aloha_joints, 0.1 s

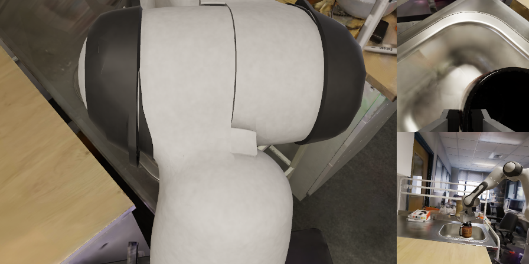R joints -22 22 16 -122 -7 125 -129, 502 -59 221, -30 3 -95, 12 99 -1, 10. Camera 1 0 965, 46 -8 -88, -17 -99 0
[-0.393, 0.378, 0.282, -2.131, -0.127, 2.179, -2.257, 0.13]

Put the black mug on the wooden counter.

[-0.393, 0.247, 0.315, -2.219, -0.031, 2.139, -2.183, 0.00]
